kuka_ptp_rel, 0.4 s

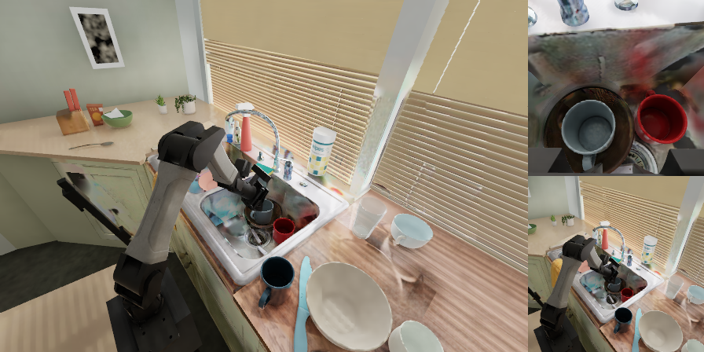R joints 27 135 72 13 24 24, 461 178 -27, 71 -10 -70, -11 -99 3, 34. Camera 47 -316 611, 53 60 -59, 77 -64 5

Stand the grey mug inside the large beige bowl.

PTP_REL {A1 -0.08, A2 0.06, A3 -0.20, A4 0.52, A5 -0.41, A6 0.01}
GRIP(33.8)
